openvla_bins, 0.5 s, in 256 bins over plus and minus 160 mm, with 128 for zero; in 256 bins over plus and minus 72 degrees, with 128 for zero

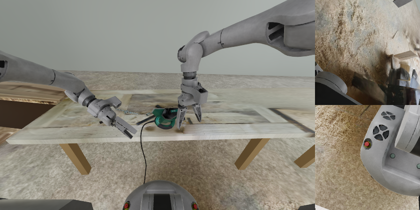R 167 97 574, 11 91 41, -93 24 -28, 119. L -123 143 532, 78 62 -1, 33 -42 -85, 119. Base. Camera 610, 1 -84 -54

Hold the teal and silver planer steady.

128 128 128 128 128 128 252 128 128 128 128 128 128 252 147 127 127
